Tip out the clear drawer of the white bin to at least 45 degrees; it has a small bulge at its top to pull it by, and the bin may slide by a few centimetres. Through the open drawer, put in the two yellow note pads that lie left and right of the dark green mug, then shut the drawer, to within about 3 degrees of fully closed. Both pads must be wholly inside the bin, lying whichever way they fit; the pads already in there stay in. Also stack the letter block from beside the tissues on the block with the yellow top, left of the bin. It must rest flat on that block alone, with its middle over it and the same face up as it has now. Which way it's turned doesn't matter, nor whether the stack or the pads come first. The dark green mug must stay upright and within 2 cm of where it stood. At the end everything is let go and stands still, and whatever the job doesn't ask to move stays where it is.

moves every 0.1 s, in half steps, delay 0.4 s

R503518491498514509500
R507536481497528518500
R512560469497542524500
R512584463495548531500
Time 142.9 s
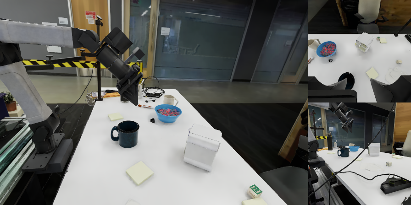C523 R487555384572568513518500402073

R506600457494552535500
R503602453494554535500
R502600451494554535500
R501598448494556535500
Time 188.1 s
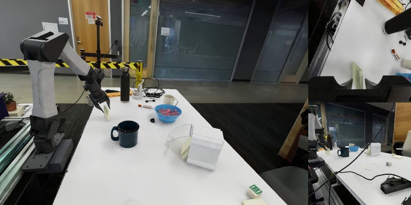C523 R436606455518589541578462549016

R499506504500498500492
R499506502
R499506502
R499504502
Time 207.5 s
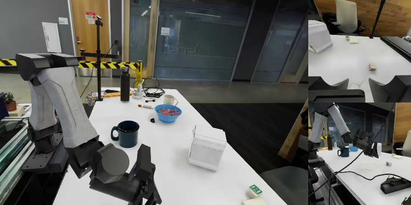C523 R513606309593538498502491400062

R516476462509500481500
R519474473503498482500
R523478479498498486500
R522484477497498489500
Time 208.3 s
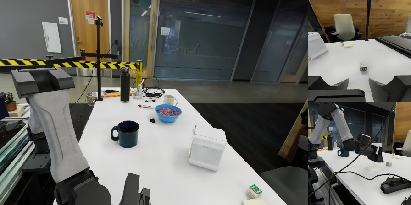C523 R515608300597526503502503400062

R513488473496502493500
R512486478496502493500
R511482482496502493500
R511478482495500491500
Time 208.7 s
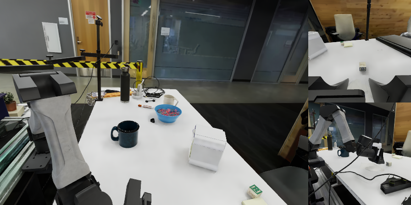C523 R516610298597525504503504400062

R511478482495500491500
R511478482496502493500
R511482486496502493500
R506488492
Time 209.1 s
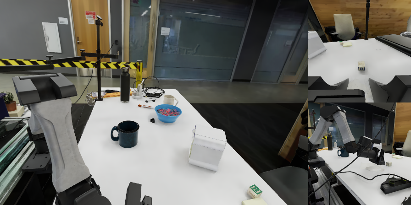C523 R516611298597526503503504400062

R503496497
hold
hold
hold
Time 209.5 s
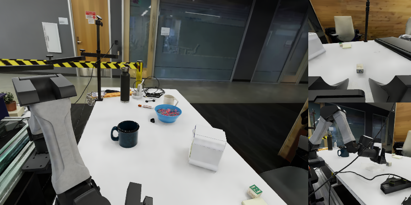C523 R518608296598522503502502400062

hold
hold
hold
R522512498
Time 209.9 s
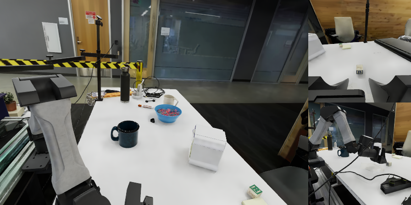C523 R518608296598522503502502400062

R541520498501498502500
R541522498
R540522507
R535524513
R532524509
R526524509504500505500
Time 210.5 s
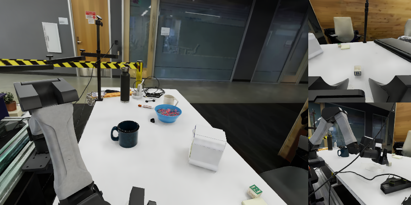C523 R521609293598521502502501400062

R519522509504500505490
R517520509504500505490
R517520509504502505500
R518520511504502505500
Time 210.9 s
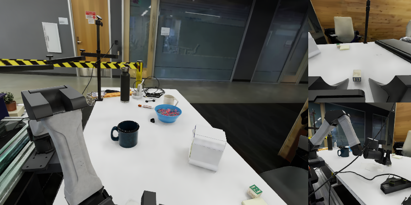C523 R527611293598520503503500400062

R518520511504500507500
R516518512504500505500
R509516510504500505493
R503516511504500505493
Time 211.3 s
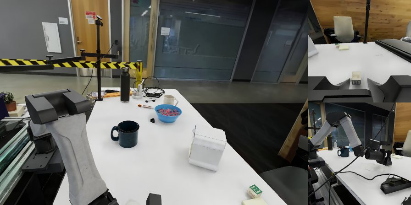C523 R530613293598520503503499400052

R501514510506500505500
R501512510504500505500
R501510510504500505500
R501510510504500505500
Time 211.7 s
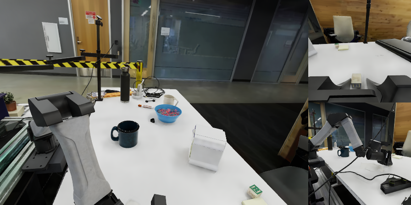C523 R532614293598520503503499400043

R501510510
R500508508503500503460
R501504504501500502460
R498502501501500502469
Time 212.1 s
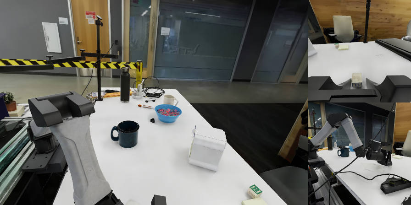C523 R532614294598521503503500400045

R498502499501500502475
R498502501501500502475
R498502499501500502475
hold
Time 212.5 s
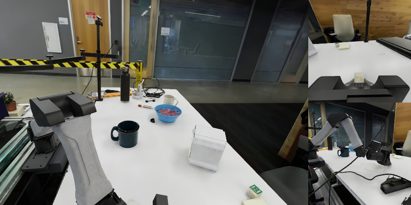C523 R532615295598522503503501400025

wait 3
R486472517500508500490
R474442533500514500490
R467430558500518500490
R477418570499516496490
R489408568495516489490
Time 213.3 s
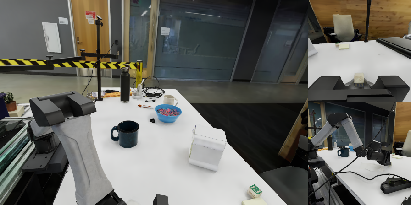C523 R532615295597522503503501400025

R497420540492514488490
R497428540492516486490
R497434545491518484490
R490434565492518486490
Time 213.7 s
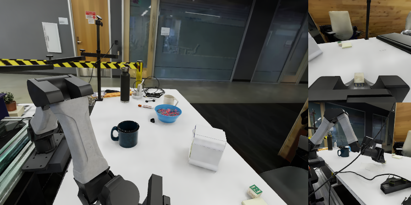C523 R525610307596529497496504400025

R501434552493514483490
R506428548492516479490
R504430547491518478490
R495438560492520481490
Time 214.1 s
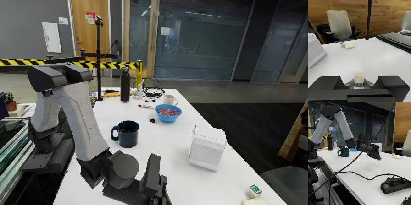C523 R523608315595531491490504401025

R502440549492516481490
R507438550494516479490
R506438548494520479490
R500442563494522479490
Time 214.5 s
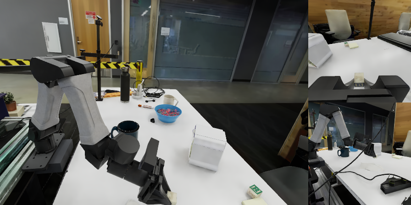C523 R521606328594532485484502401025

R504442549496518480490
R507442550498518480490
R509442550498522480490
R508446560498524480490
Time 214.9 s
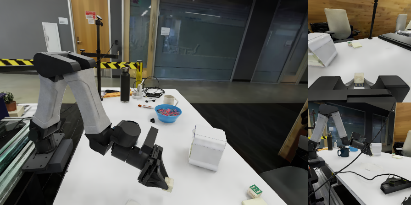C523 R520605340593532480479499402025

R505452553499518482490
R507454550501518483490
R508454548501522483490
R514454561501524483490
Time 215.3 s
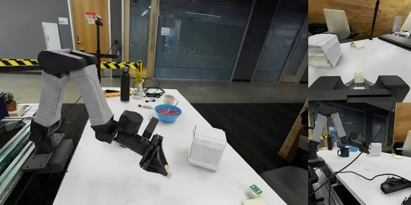C523 R521603351592530474474497404025

R518454553503518482490
R524456553504518484490
R522468552505522488490
R523476562503524491490
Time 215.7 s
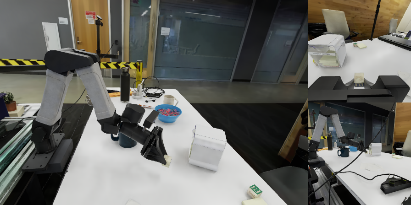C523 R521602362590529468468495405025

R518486555504518493490
R518492553503518495490
R519494551503520495490
R527490561502522493490
